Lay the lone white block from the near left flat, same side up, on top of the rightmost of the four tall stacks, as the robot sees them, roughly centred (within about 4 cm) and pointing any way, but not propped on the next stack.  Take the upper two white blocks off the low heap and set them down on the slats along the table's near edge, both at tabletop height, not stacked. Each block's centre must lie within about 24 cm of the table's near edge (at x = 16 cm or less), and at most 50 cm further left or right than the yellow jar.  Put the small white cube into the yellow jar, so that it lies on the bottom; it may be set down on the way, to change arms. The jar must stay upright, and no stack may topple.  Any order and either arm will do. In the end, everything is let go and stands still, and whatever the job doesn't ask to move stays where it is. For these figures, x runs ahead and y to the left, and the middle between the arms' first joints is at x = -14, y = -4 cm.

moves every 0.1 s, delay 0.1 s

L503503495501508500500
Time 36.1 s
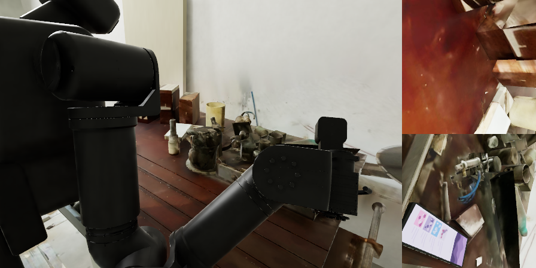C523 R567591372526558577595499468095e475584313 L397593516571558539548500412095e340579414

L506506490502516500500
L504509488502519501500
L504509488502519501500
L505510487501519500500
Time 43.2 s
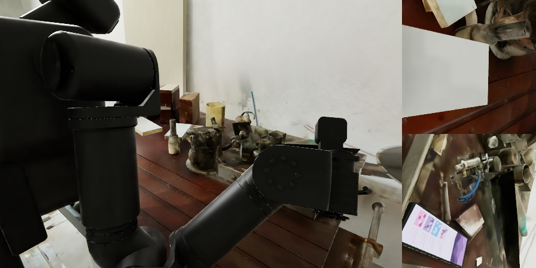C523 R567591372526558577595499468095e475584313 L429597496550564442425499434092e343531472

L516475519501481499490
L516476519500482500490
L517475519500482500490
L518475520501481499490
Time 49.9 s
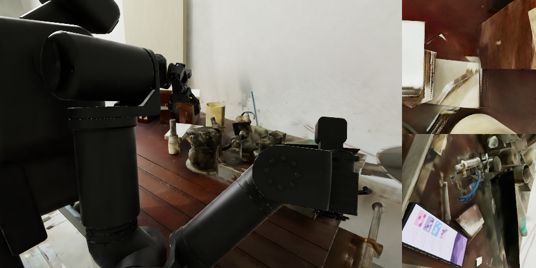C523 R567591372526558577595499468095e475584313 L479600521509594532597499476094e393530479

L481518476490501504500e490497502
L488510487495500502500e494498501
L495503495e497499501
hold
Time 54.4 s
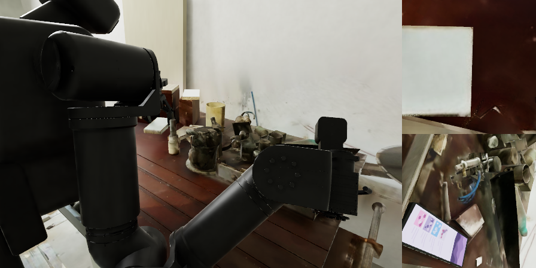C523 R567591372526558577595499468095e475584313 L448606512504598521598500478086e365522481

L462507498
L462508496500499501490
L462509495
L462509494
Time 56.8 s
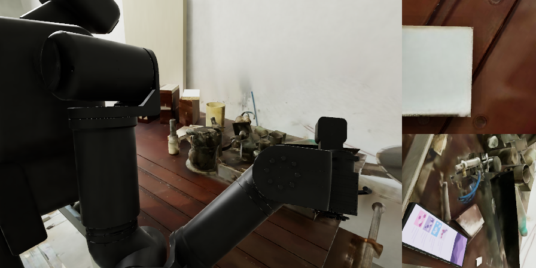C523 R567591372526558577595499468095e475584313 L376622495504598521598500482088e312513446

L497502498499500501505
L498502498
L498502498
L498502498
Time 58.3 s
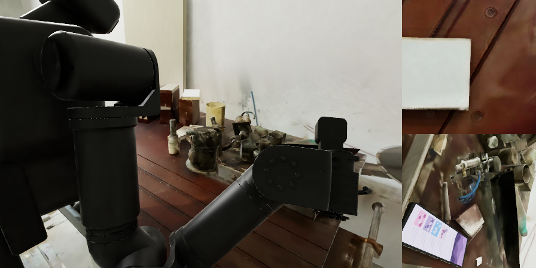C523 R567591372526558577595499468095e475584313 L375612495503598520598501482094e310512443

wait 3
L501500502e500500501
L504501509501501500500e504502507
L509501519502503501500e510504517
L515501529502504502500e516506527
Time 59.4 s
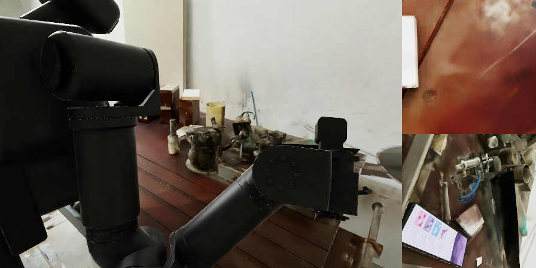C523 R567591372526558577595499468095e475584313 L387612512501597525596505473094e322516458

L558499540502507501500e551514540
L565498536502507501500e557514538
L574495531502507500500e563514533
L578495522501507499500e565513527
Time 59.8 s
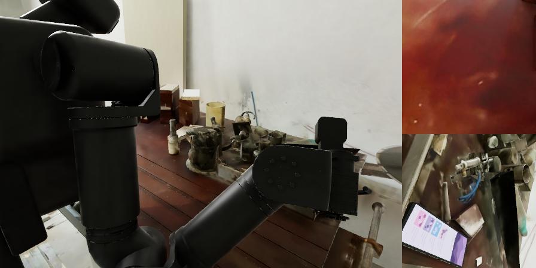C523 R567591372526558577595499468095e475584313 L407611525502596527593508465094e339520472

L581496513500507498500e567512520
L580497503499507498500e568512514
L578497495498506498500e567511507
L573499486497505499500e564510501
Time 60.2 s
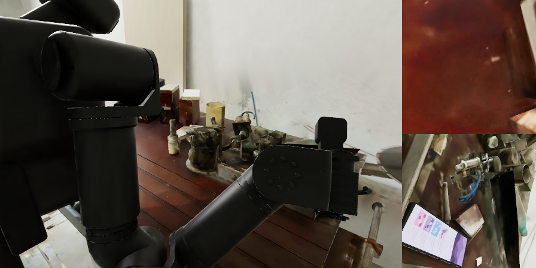C523 R567591372526558577595499468095e475584313 L442609531507596527589506454094e369525481

L565501480496505499500e559508496
L558501476496505499500e551507493
L548502476496504499500e544505491
L539503477497503500500e535504491
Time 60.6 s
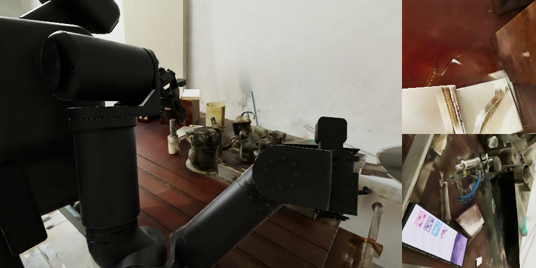C523 R567591372526558577595499468095e475584313 L465608524510597522586503448094e390528480

L527503482497502500500e526503492
L516502488e515502495
L505502496e505502498
L500503499
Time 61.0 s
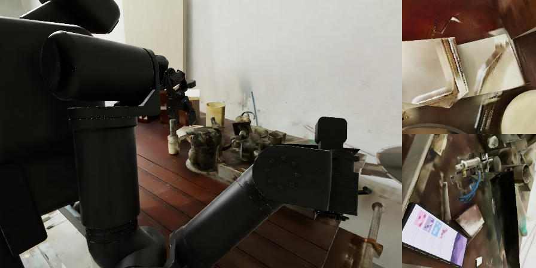C523 R567591372526558577595499468095e475584313 L478608517512598518584500445094e400529477

L499503499
L499503499
L499503499
L500503499
L500502499
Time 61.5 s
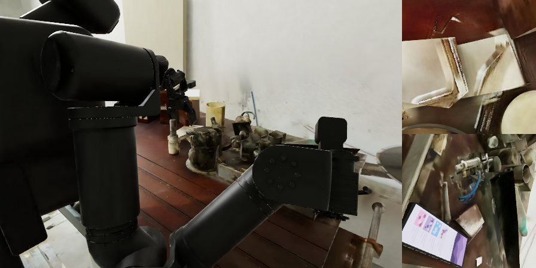C523 R567591372526558577595499468095e475584313 L478608517511598518584500446094e401529477

hold
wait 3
L500505500500500500493
L500510499500500500493
L500513499500500500494
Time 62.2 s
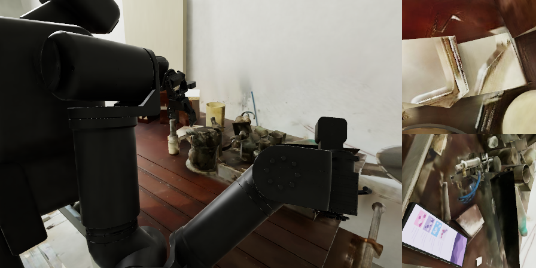C523 R567591372526558577595499468095e475584313 L478610517512598518584500445092e401530477

L500514499
L499514500
L499514500
L499508500500500501467
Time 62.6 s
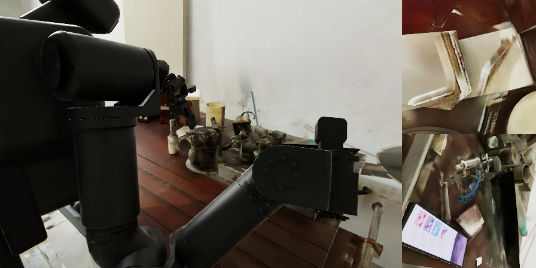C523 R567591372526558577595499468095e475584313 L478615516512598518584500445087e401531476

L500503500500500501467
L500501500500500500472
L500500501500500500483
L500500501500500500483
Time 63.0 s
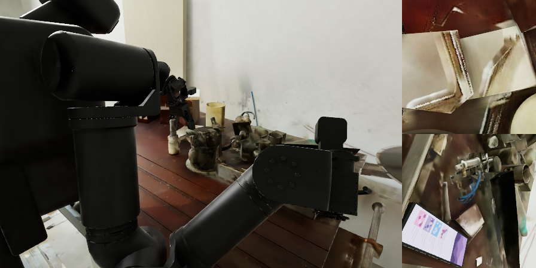C523 R567591372526558577595499468095e475584313 L478616516511598518584500445072e402532476

L500500501500500500483
L499491501
L499483500
L502471501
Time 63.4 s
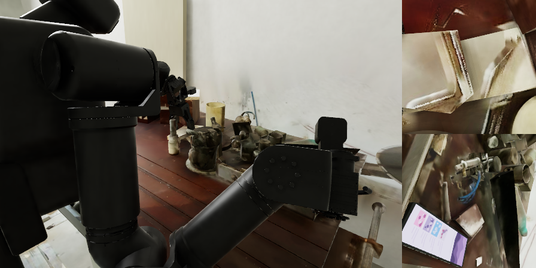C523 R567591372526558577595499468095e475584313 L477615516510598517584501445072e402531476

L504463501
L504473502
L504488502
L502497500
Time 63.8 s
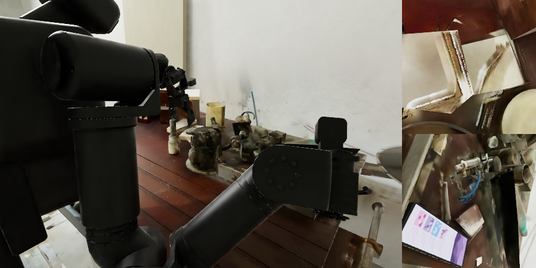C523 R567591372526558577595499468095e475584313 L477606516511598518584501445072e400528477

L502497500
L502497500
L502497500
L502497500
L501498500
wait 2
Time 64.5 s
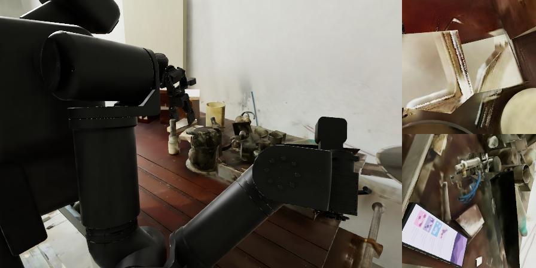C523 R567591372526558577595499468095e475584313 L478605516511598518584500445072e399528478

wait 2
L487502494500503500490
L475503487500506500490
L467507483500507501490
L467508481500508500490
L468508480500508500490
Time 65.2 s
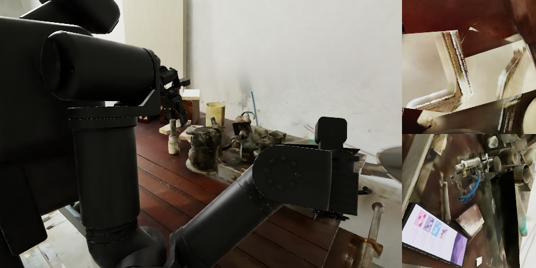C523 R567591372526558577595499468095e475584313 L469605511513598517579500438072e388530480

L467508482500508501490
L469507480500508501490
L468506481500508500490
L469507479499508500490
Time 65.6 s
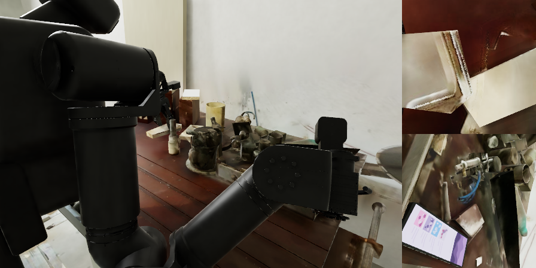C523 R567591372526558577595499468095e475584313 L456607504515598516571501430072e373531480

L469507478499508500490
L471507476500508500490
L470507476500508501490
L472507474499508501490
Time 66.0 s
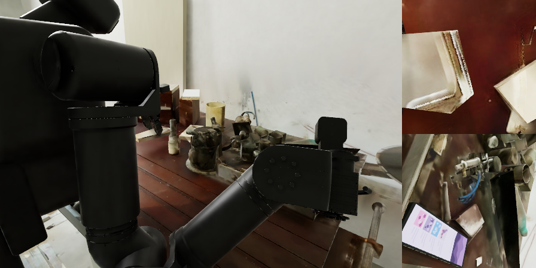C523 R567591372526558577595499468095e475584313 L446609497517598514564500423072e361531479

L473507474500508501490
L474507472500508500490
L475507470499508500490
L476506470499507501490
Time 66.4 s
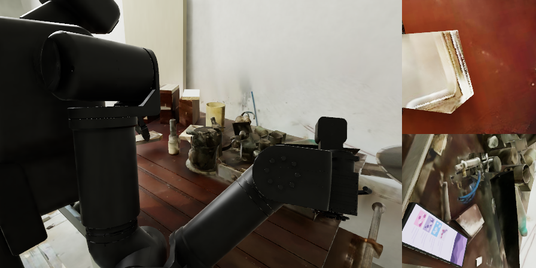C523 R567591372526558577595499468095e475584313 L436611487518598513555501417072e350529476

L478506470500508501490
L479506469500508500490
L478506468499508500490
L477507468499508501490
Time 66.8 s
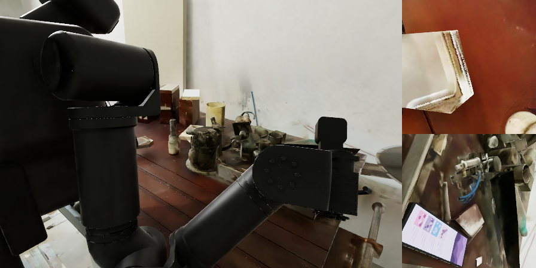C523 R567591372526558577595499468095e475584313 L427612476519598511546501411072e342527472

L478507468499507501490
L480513470499506501490
L481518473499506501490
L487518482499504501490
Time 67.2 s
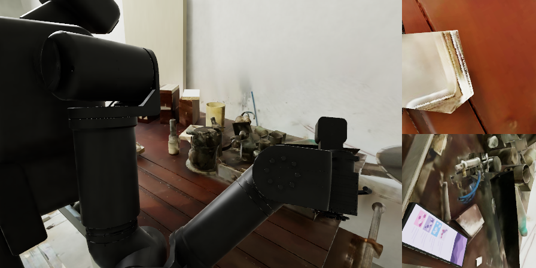C523 R567591372526558577595499468095e475584313 L419616464520598509535501406072e335524469

L493516490
L498510497499500500514
L498506496499500501514
L498503499500499501512
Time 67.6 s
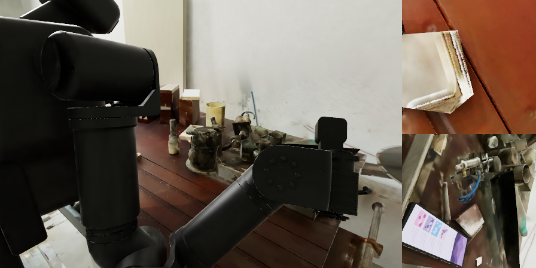C523 R567591372526558577595499468095e475584313 L417620461520598508533501406076e333525468

L498503497499500500506
L498503497
L497503498
L498502498
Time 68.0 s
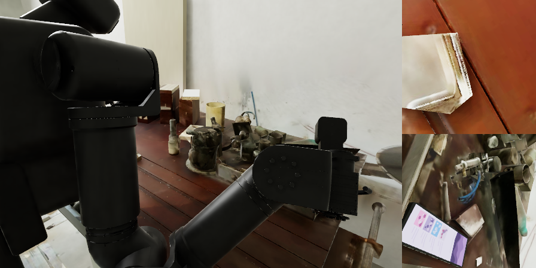C523 R567591372526558577595499468095e475584313 L417620461521598508533501406085e333525468

L499501499
L499491499
L500481500
L502471503
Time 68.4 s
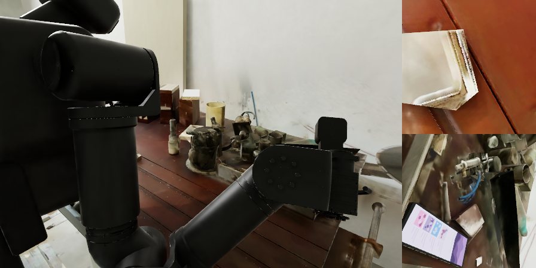C523 R567591372526558577595499468095e475584313 L416620459519598506533500406085e333525468

L503467504
L503478505
L504491505
L502498502
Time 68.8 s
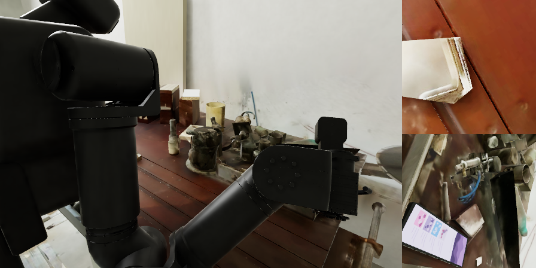C523 R567591372526558577595499468095e475584313 L416610460520598507533500406085e332521467

L501498502
L501498501
L502498502
L501499501
hold
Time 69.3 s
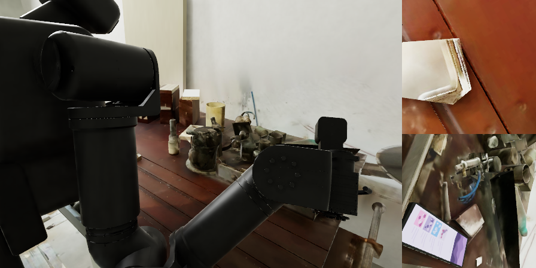C523 R567591372526558577595499468095e475584313 L416609460520598507533500406085e332521467

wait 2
R503501501e501500501
R510504504501502500500e505501506
R521508508502504500500e510501512
R531512514503505501500e516501518
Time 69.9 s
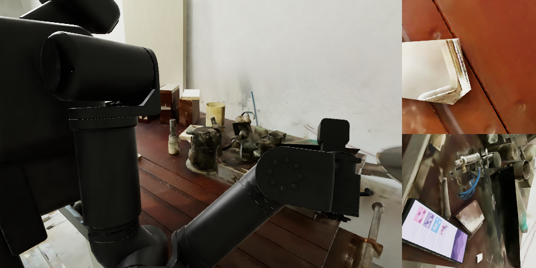C523 R570592372528557577594499466095e476584315 L416609460520598507533500406085e332521467

R539516520504507502500e521500523
R545517525504508501500e525499528
R548518531503507501500e528496532
R549519536503507502500e531493535
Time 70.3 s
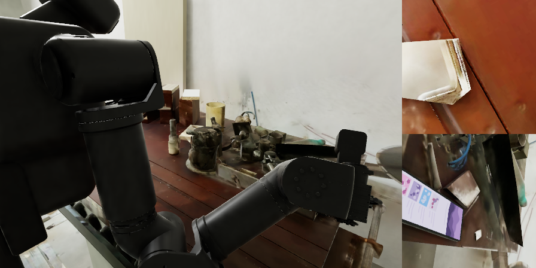C523 R587600379536555576590502456095e484584324 L416609460520598507533500406085e332521467

R550518541503508502500e532490537
R548517544502508502500e533486538
R545514548501506501500e533482538
R542510549500506501500e533478537
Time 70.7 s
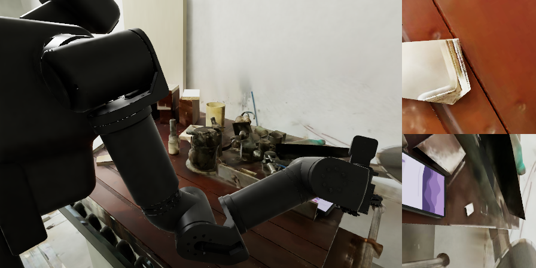C523 R606609394543555572584505446095e496579337 L416609460520598507533500406085e332521467

R537507549499506501500e531475535
R533503548499505500500e529473533
R528500545498503500500e526472530
R523497540497503500500e524471527
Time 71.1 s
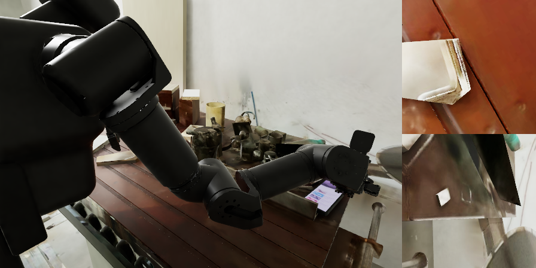C523 R619614410548557567579505439095e506572349 L416609460520598507533500406085e332521467

R520494535497503499500e520473523
R515493529498502499500e516476519
R511493523498502499500e512479515
R509493516e509484511
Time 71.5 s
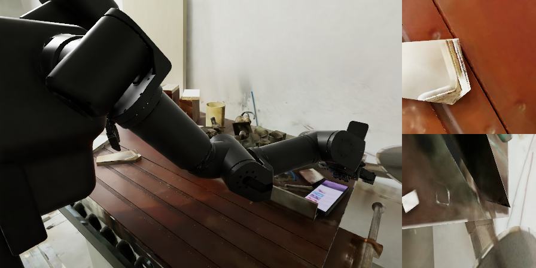C523 R627614423551559562576502435095e514562359 L416609460520598507533500406085e332521467

R505495510499500499500e506490506
R503497504e503496502
R501498501
hold
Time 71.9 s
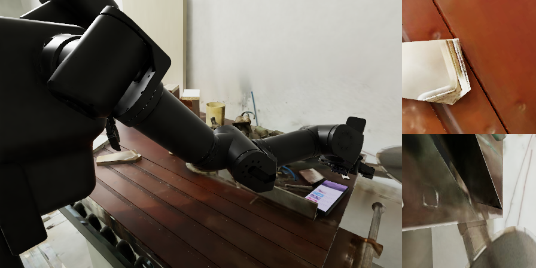C523 R629613427552560561576500435095e516557361 L416609460520598507533500406085e332521467

hold
hold
hold
R501502500501494499460
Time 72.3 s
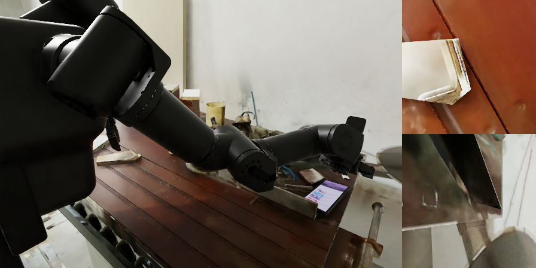C523 R629613427553560560576500435095e517557361 L416609460520598507533500406085e332521467

R502504499503488498460
R503509494502488498460
R503509494502490498472
R502510497501495500487
